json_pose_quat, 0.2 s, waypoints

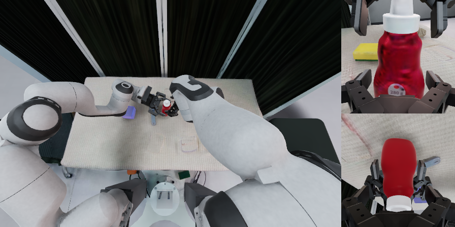R 523 10 132, 21 60 -77, -96 28 -4, 85. L 527 23 66, -26 -92 -29, -96 28 -2, 82. Camera 189 -12 856, 36 1 -93, 7 -100 1
{"right": {"position": [0.523, 0.010, 0.132], "rotation": [0.281, -0.572, 0.748, 0.187], "gripper": 0.085}, "left": {"position": [0.527, 0.023, 0.066], "rotation": [0.471, 0.478, -0.646, 0.364], "gripper": 0.082}}

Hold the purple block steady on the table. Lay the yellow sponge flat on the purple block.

{"right": {"position": [0.518, -0.010, 0.154], "rotation": [0.272, -0.579, 0.744, 0.192]}, "left": {"rotation": [0.471, 0.478, -0.645, 0.365], "gripper": 0.085}}
